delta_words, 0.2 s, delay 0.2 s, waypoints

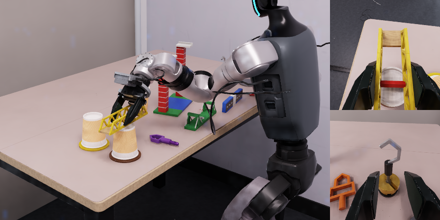R 254 488 1679, -85 21 48, 49 1 87, 33. L -109 455 1073, -40 62 -68, -86 0 51, 36. Camera 564, 0 37 93, 100 -1 0

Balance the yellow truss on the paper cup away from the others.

R left 1 tipaway 0 open 1 L down 6 tipaway 0 open 21
